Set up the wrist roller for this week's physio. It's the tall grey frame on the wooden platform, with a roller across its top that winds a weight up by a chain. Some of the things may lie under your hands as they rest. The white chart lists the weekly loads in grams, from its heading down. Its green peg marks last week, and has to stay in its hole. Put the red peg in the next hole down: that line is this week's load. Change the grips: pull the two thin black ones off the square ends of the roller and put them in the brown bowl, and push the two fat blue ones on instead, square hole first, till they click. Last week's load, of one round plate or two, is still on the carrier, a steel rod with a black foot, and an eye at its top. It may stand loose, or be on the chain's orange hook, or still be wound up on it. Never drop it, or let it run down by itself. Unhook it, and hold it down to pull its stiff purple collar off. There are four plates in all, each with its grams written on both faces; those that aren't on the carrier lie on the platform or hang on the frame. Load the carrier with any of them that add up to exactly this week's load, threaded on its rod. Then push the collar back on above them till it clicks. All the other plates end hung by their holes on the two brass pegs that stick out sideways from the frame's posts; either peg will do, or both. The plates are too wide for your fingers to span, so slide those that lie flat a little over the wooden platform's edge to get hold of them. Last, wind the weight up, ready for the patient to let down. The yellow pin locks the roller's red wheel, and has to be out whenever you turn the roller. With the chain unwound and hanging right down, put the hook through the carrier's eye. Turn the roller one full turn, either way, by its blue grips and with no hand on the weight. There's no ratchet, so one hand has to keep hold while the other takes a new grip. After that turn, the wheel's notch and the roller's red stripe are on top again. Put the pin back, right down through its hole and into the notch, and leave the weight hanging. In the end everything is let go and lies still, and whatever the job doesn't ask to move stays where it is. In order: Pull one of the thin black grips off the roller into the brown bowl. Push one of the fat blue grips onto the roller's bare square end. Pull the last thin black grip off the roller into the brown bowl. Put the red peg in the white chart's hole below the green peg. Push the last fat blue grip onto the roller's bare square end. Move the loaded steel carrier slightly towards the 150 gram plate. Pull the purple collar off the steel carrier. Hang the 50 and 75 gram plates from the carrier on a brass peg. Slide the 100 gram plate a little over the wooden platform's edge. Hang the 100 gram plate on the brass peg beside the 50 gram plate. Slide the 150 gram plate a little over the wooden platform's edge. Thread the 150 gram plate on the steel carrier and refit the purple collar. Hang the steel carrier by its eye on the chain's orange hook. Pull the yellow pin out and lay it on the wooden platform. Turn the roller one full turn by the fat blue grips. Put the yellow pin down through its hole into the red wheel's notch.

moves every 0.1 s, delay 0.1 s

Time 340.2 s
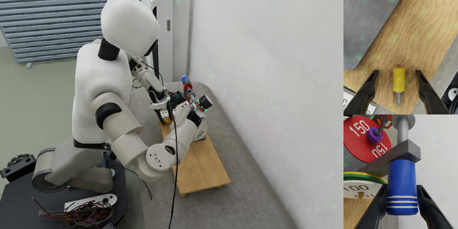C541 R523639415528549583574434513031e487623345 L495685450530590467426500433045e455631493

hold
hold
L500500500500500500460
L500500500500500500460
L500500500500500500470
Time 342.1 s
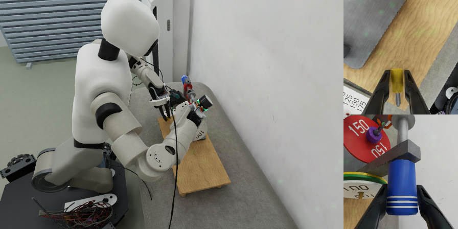C541 R523639415528549583574434513031e487623345 L495680450530590467426500433012e455629495

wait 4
L501496498499500498490e499500501
L504485493494500494490e496499503
L507470489489499489490e492497507
L507458488487499485490e489496509
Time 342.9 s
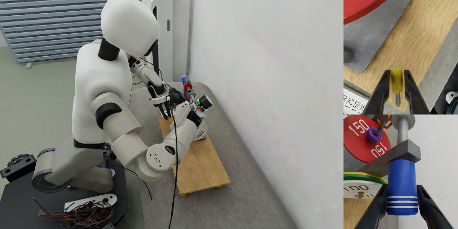C541 R523639415528549583574434513031e487623345 L497673447537583459426500433012e453628497

L506451488486500482490e487495510
L504448490486500481490e487494509
L501452492489501483490e489493508
L498461494492501486490e491494506
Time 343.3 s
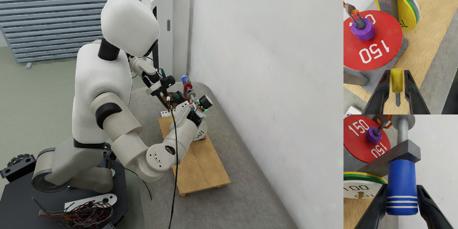C541 R523639415528549583574434513031e487623345 L498650442558558443426508433012e448625500

L498476497495500491490e494496504
L499491499498500497490e497499502
hold
hold
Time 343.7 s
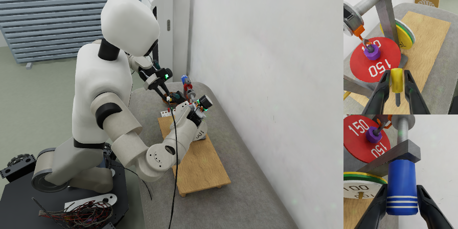C541 R523639415528549583574434513031e487623345 L498646441561554441427509433012e447625501

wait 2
L503497498498499498490e500502498
L512489493494497491490e502509494
L523479490488494482490e503518487
L529469490483490476490e502525480
